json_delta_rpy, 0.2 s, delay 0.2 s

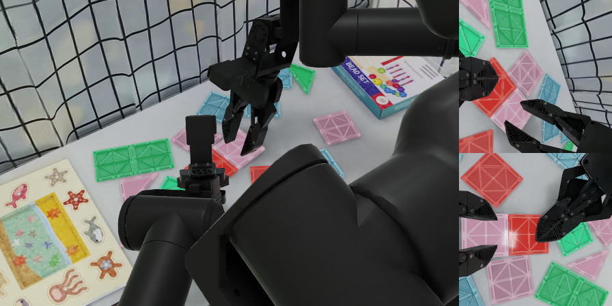R 486 -37 27, -6 34 -94, 99 17 0, 40. L 469 51 22, 66 -39 -64, -51 -86 0, 0. Camera -108 381 872, 53 -36 -77, -56 -83 0

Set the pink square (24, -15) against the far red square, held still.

{"right": {"position": {"x": 0.1, "y": -0.3, "z": -1.9}}}
